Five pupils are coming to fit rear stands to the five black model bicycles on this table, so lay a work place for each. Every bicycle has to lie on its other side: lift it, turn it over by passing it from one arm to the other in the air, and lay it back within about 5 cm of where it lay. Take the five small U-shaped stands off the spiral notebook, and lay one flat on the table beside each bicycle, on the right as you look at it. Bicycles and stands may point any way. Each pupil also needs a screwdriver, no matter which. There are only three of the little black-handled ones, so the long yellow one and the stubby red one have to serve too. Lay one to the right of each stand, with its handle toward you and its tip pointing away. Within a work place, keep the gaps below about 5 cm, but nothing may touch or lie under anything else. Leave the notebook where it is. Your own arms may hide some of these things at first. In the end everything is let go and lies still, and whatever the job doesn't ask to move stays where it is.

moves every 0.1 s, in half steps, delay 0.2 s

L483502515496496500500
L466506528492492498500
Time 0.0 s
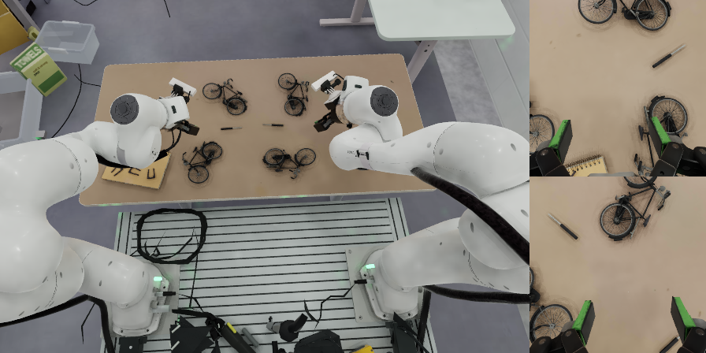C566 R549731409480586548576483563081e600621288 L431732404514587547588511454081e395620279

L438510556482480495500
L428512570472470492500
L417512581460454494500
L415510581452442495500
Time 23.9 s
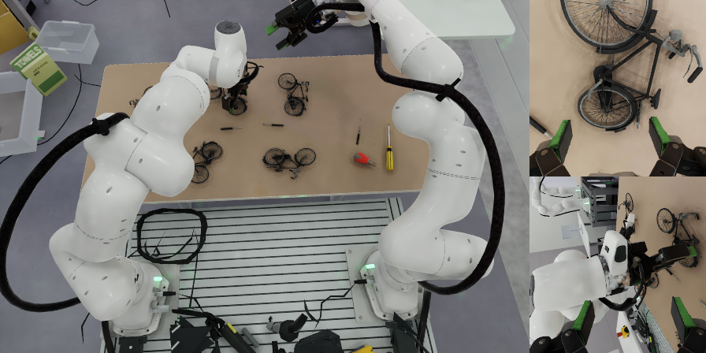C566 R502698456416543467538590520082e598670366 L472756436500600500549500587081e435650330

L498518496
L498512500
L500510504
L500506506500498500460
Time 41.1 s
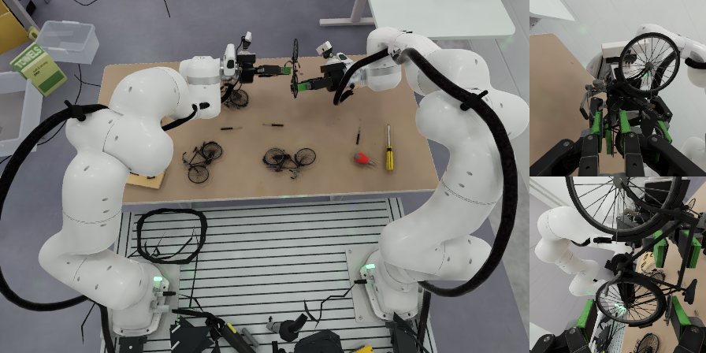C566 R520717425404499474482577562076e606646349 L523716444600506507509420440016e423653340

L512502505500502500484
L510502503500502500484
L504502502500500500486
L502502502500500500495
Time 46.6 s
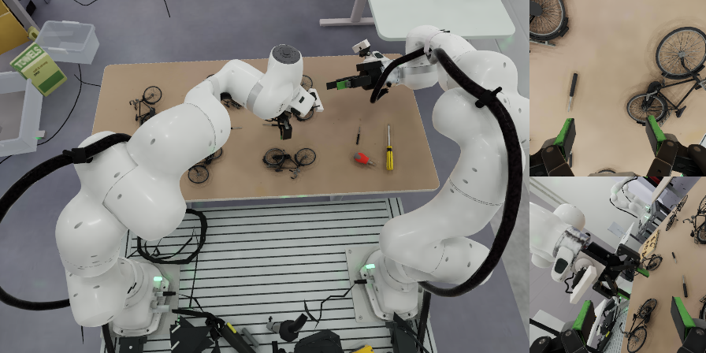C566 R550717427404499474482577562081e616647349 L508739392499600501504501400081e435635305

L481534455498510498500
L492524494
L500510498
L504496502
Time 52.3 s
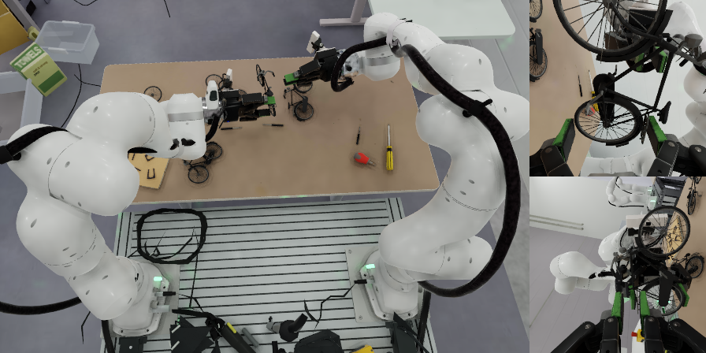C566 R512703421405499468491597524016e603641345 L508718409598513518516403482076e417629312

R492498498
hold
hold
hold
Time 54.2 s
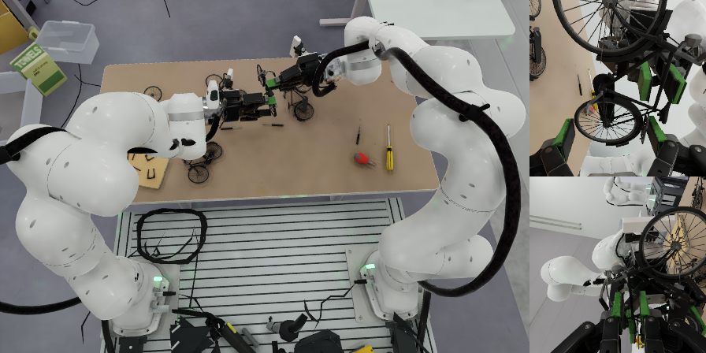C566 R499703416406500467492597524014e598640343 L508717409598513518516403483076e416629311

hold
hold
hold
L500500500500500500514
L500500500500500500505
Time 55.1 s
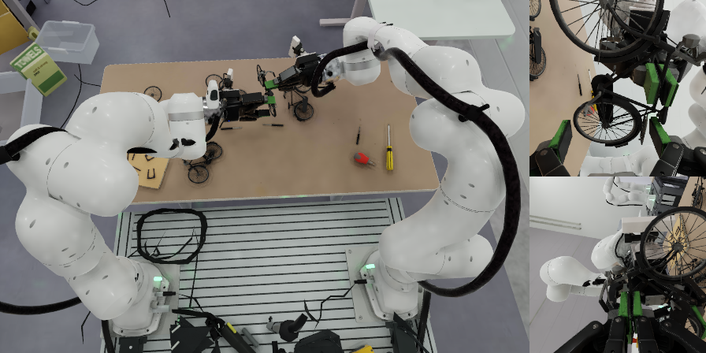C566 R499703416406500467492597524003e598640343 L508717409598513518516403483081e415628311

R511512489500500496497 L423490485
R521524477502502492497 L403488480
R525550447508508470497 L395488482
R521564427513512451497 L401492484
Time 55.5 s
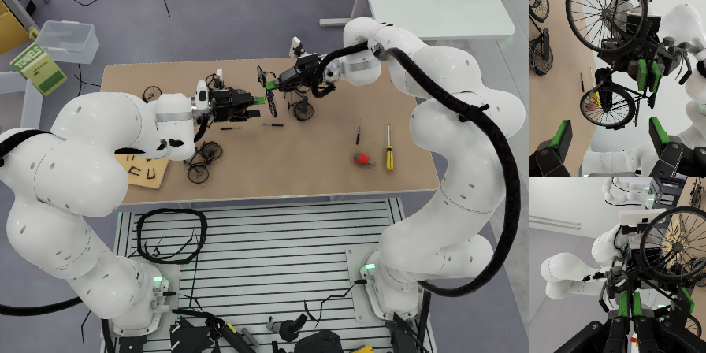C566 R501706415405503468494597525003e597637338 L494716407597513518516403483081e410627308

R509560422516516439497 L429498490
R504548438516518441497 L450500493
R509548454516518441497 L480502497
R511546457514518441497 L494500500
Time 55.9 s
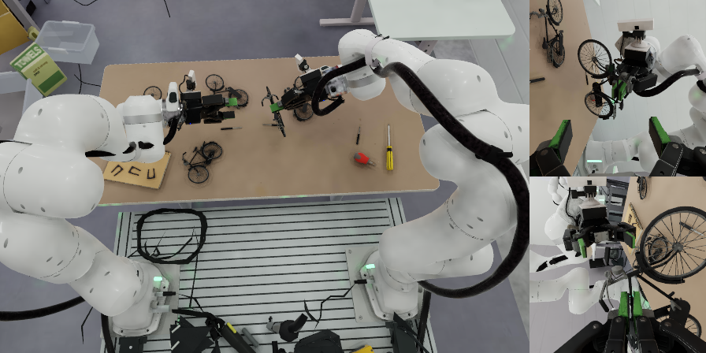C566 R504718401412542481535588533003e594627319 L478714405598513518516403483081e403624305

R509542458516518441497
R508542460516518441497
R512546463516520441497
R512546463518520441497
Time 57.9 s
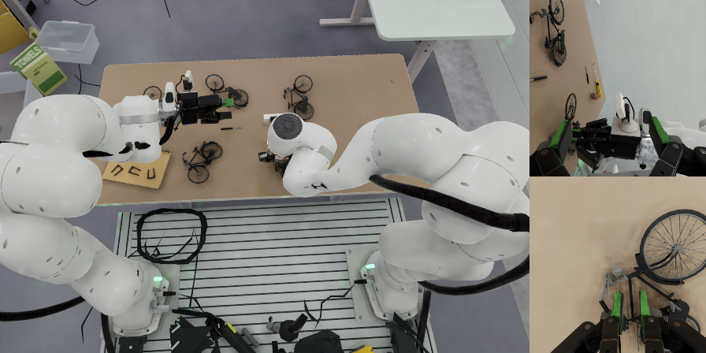C566 R508753379496597524598499520017e585624304 L477714405598513518516403483081e402624305

hold
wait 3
R500488496 L483520491501500518500
R502474494 L467538482502502536500
R501446490 L457538475501504554500
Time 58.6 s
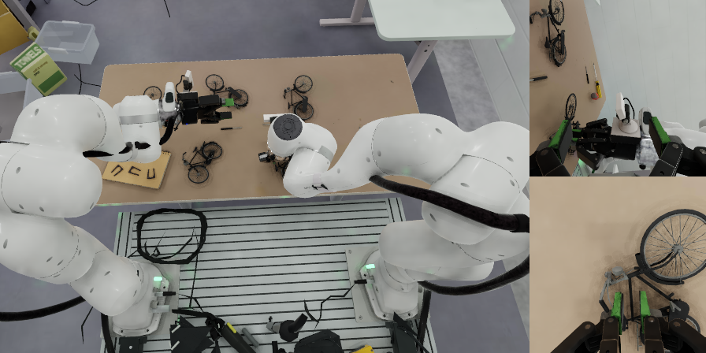C566 R509753379496597524598499520017e584623300 L476717405597517518520404482081e401624303

R501430486 L461534476500504562500
R501424488 L467534480498506566500
R503430488 L471532480498508566500
R500464494 L467530484498508566500
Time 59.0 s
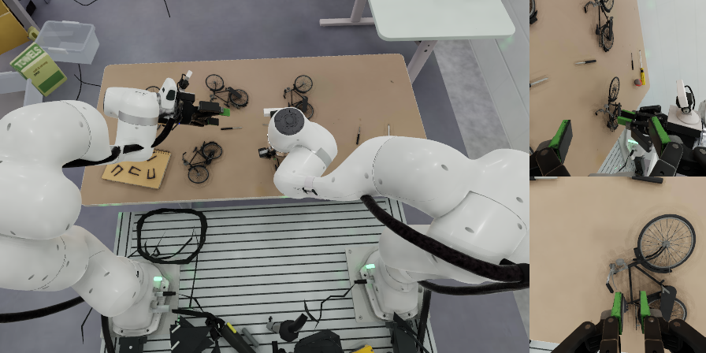C566 R509740377497597525598498520017e583623287 L468725400581556515558421481081e397622295

R498490496 L469524486496508566500
R498506498 L467528484494510566500
L461530488494510568500
L457538485494512568500
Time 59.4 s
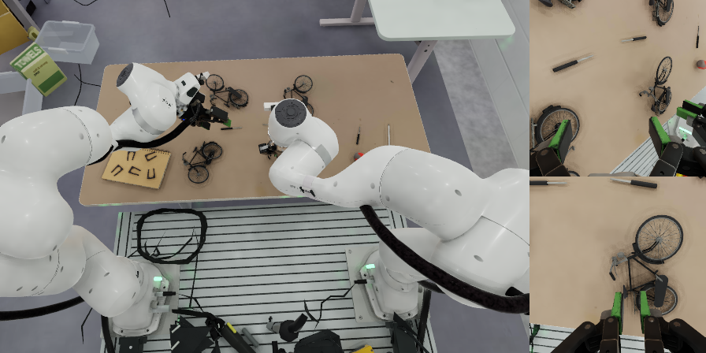C566 R509735376496597524598499520017e584623281 L461732397547588508587456477081e398621292

L453542483492512568500
L457546485493506548500
L466544492496504528500
L480526495499502510500
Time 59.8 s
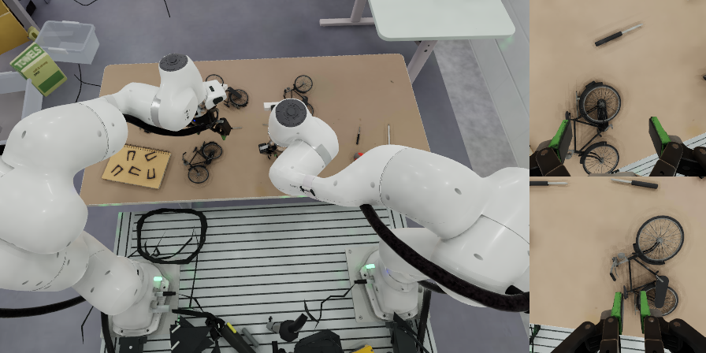C566 R509735377496597524598499520017e584623281 L452742393503600500595497470081e403622296

L492506500
L502494502
L496496500
L496498500
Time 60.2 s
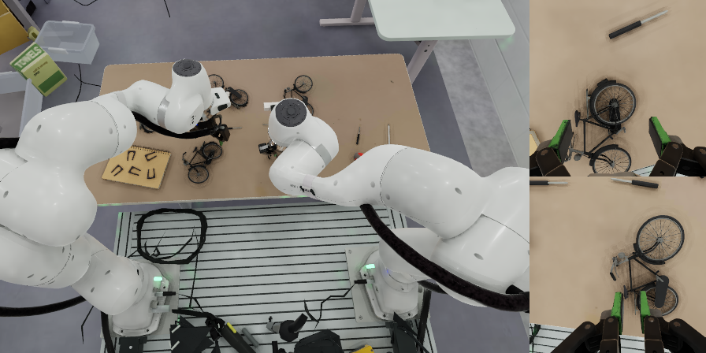C566 R509735376496597524598499520017e584623281 L451744393500600500595500470081e404623298

L498498500
L498498498
hold
L498522498
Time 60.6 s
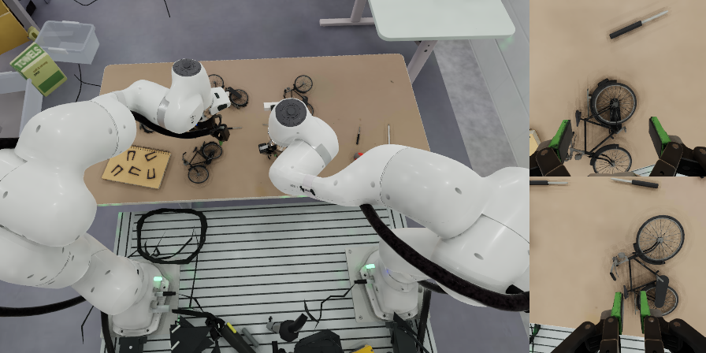C566 R509735376496597524598499520017e584623281 L450744392500600500595500470081e404623298

L500546496500502500500
L500562500
L502558502
L506538502
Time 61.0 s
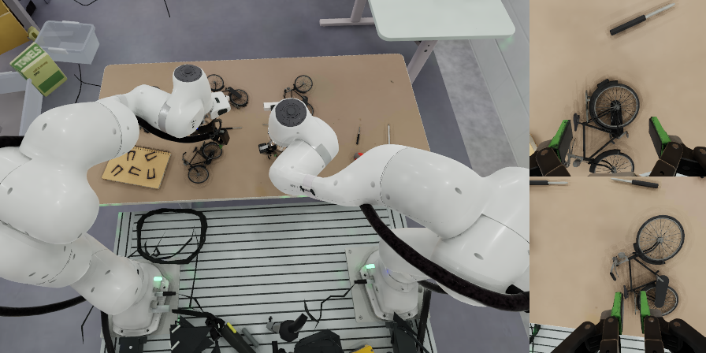C566 R509735376496597524598499520017e584623281 L450753392499600500595501469081e406623300

L512528499
L510520499
L506520498
L502516498
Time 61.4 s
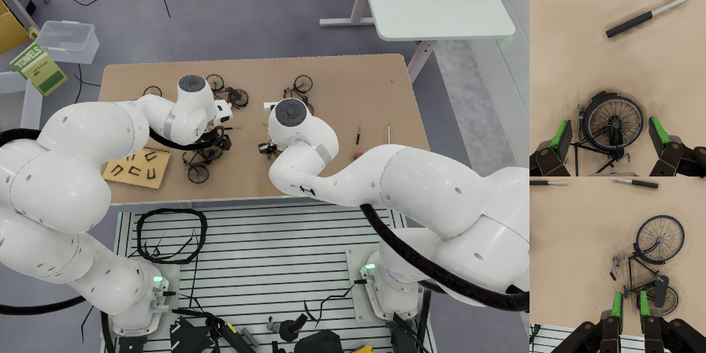C566 R509735376496597524598499520017e584623281 L451759391499600500595501469081e409625304

L500510498
L500504500500500498460
L498502502500500498460
L498502502500500500460
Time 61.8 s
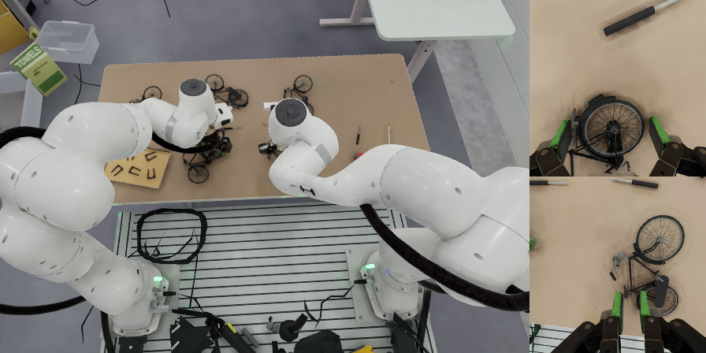C566 R509735376496597524598499520017e584623281 L451760391500600500595500469078e409625304

L498500498500500500460
L498476500500500500460
L500450502502500500460
L498418500
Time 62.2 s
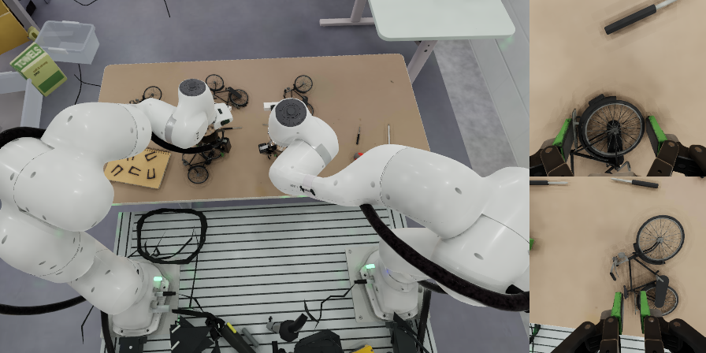C566 R509735376496597524598499520017e584623281 L451757391500600500595500469076e407624301

L498404498
L500440500
L500484500
L502516502
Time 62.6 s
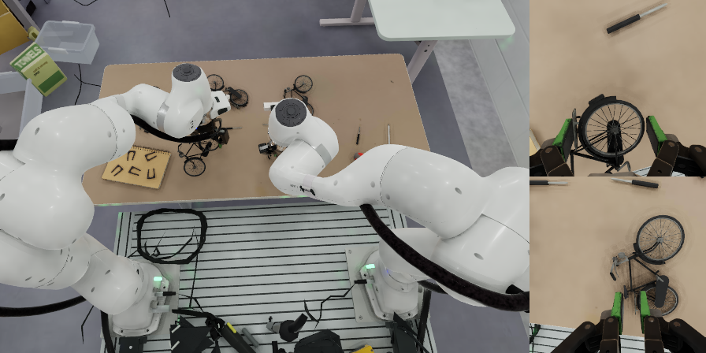C566 R509735376496597524598499520017e584623281 L451741391500600501595500469076e403622296

L504506504
L502494502
hold
hold
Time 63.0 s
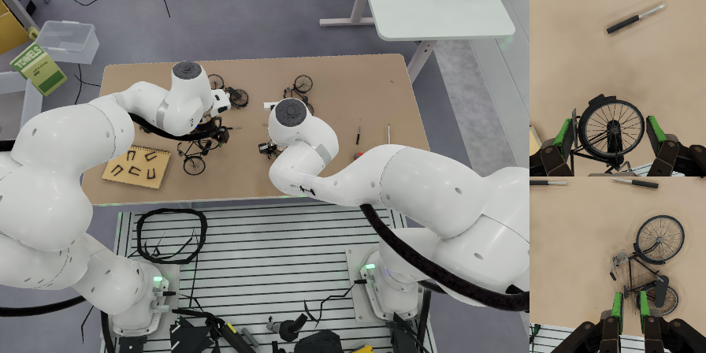C566 R509735376496597524598499520017e584623282 L451743391500600501595501469076e403622296

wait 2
R482482507500490506500 L500478508500492492490
R463464514499480512500 L497456514501484486490
R438438524504460528500 L493438522496462464490
R430432526508444537500 L495436522493442445490
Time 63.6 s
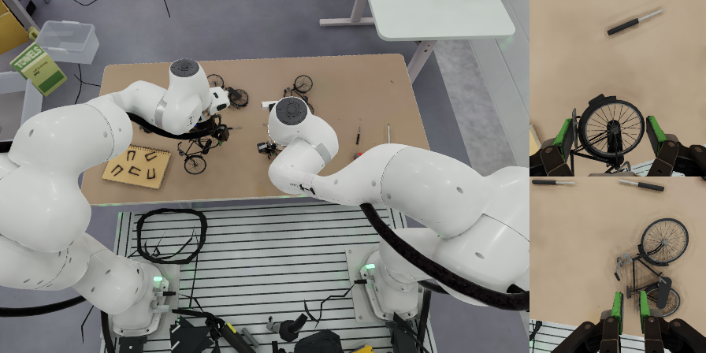C566 R503729379487596524594505532017e586623283 L451737393508600501598492480076e400621293

R455456515506464526500 L495468514496464464490
R469472508507468522500 L500478506492466465490
R471478508513468521500 L516488505489474475490
R469470512512466529500 L495476516490466461490
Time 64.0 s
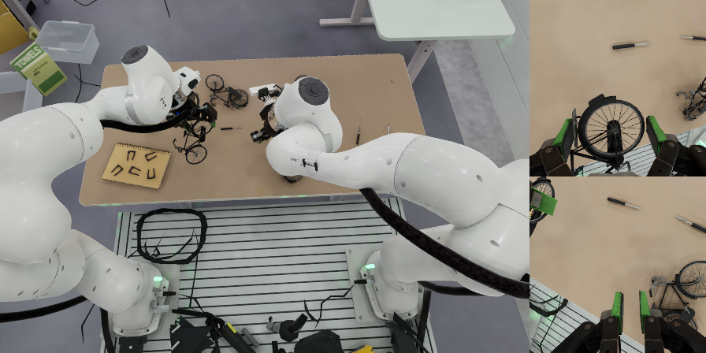C566 R494721381465591521580517557017e590622285 L451730395533594503594467511076e395621289

R477476511513468523500 L500484504489474475490
R469470510514466527500 L500478506484470463490
R475474511518470525500 L504486504486476475490
R473474512518470529500 L499478514482470461490
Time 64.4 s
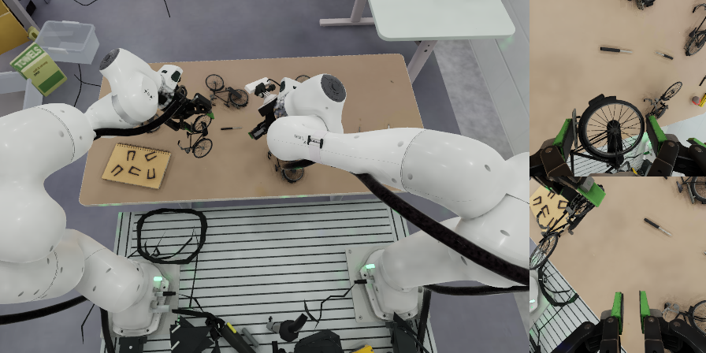C566 R489715384444581518559524577017e592622289 L450726397553585504578449535076e393621288

R475476511518472527500 L506486506486476475490
R471472512522470529500 L499480510478474463490
R473474512524474528500 L502486506480482475490
R467472510526472532500 L497480514476478460490
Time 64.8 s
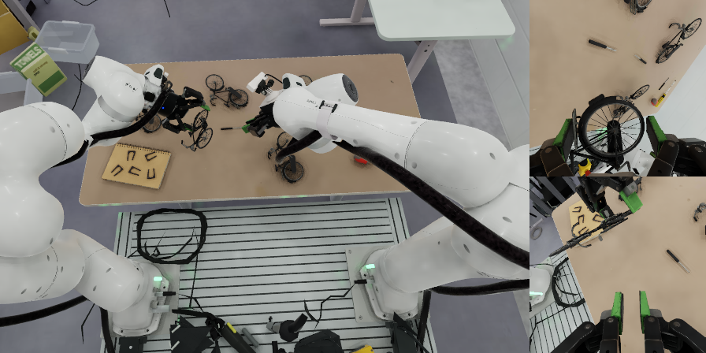C566 R483709386426565514535521591017e593621292 L451722399570571507556439557076e392621289

R475474513524476526500 L501486510480480475490
R463466518530476534500 L499478512472480460490
R469472512526482526500 L502482508478486475490
R453458519536476540500 L495478516472484460490
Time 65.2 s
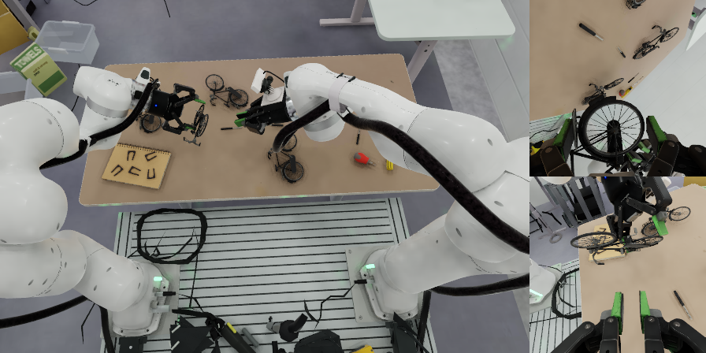C566 R475702388410542508512505599017e591622299 L450718400586551507528441576076e393622294

R425450521545474543500 L499460520451478447490
R396438532545478551500 L492446526442480432490
R410478523524490526500 L488452531453488449490
R434496506507498508500 L498450528464494462490
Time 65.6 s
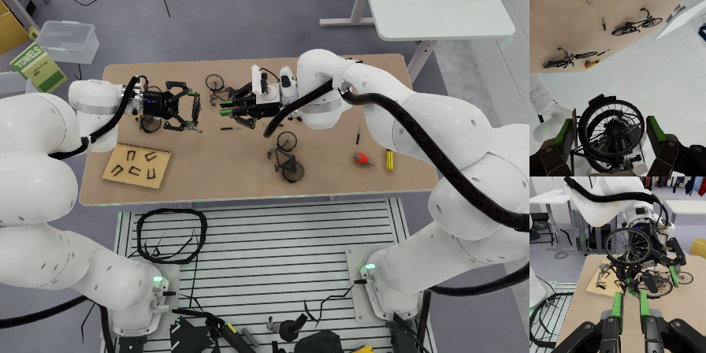C566 R461693392401514501498479598017e587624306 L449710403597521509499464593076e394623301

R472496498 L501468514481498481490
R492496500 L496490504496500494490
R506502504
hold
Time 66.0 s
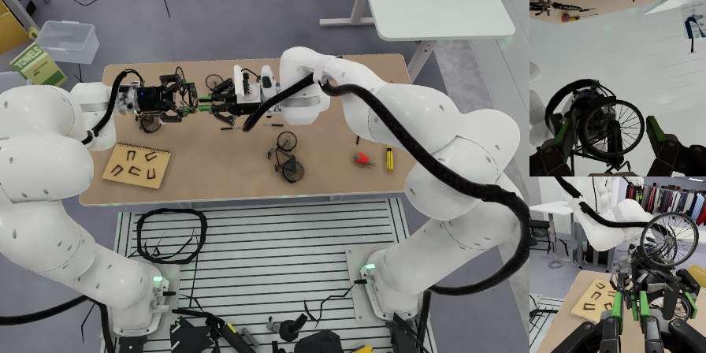C566 R453692393401510501498476597017e582626313 L449704407599505509492479597076e396625309

hold
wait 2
R480506501500504498500
R458512503502506496500
R446512505502506496500
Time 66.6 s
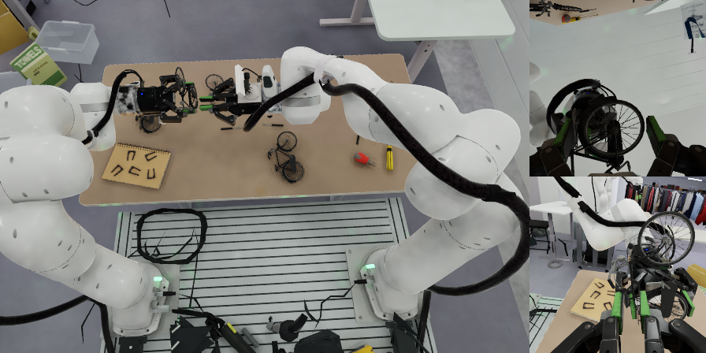C566 R452693393401511501499476597017e581627314 L449704407599505509492479597076e396625309

R451508507
R471502508
R478502505
R486502503500500500484
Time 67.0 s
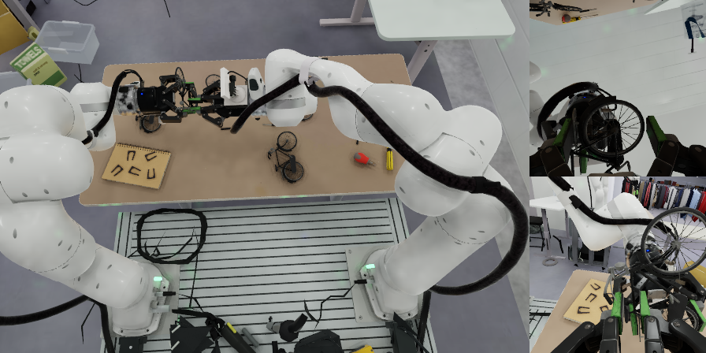C566 R443694393401512503500475597017e577629317 L449704407599505509492479597076e396625309

R490502503500500500484
R496502504500500500487
hold
hold
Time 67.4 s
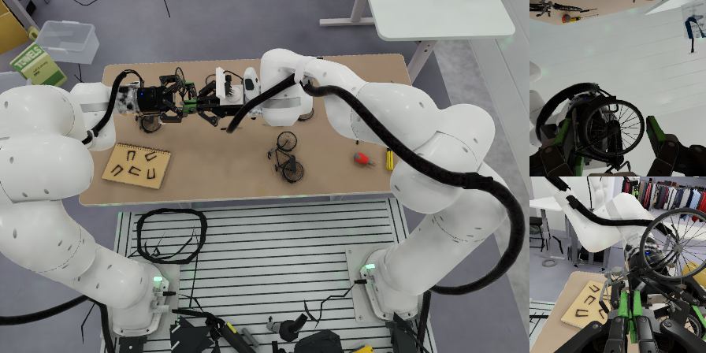C566 R441694393401512503500475597003e576629317 L449704407599505509492479597076e396625309

hold
L500500500500500500514
L500500500500500500505
L500500500500500500505
hold
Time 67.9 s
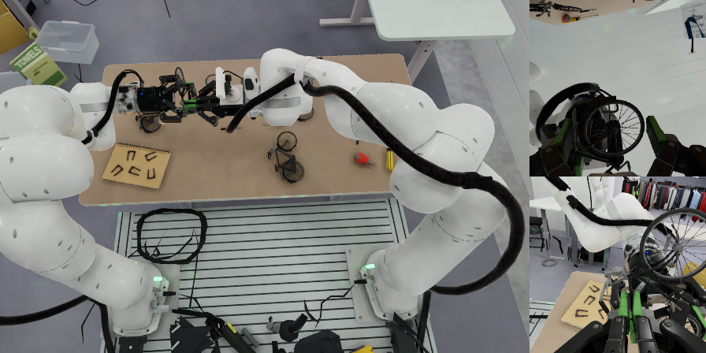C566 R441695393401512503500475597003e576630318 L449704407599505509492479597080e396625309

L478500499
L458498495
R508520493496502496498 L422496493
R515538483495502492498 L402496494
